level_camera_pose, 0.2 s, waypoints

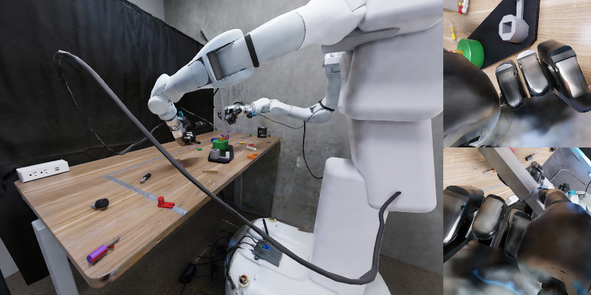R 11 68 878, -43 39 -81, 86 -8 -49, 12, tips -18 -151 240, -19 -172 241, -5 -142 145, 21 -138 143, 37 -147 131. L -98 147 818, 88 18 44, -28 94 18, 95, tips -54 114 232, -59 225 229, -20 155 132, 0 156 130, 15 166 116. Camera 294, 0 26 97, 100 0 0
R503517470457539419586492451012t500500500i500500500m500500500r500500500l500500500 L475537454588518544472594518095t500500500i500500500m500500500r500500500l500500500

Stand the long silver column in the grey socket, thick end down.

R498520465458535416588495453000
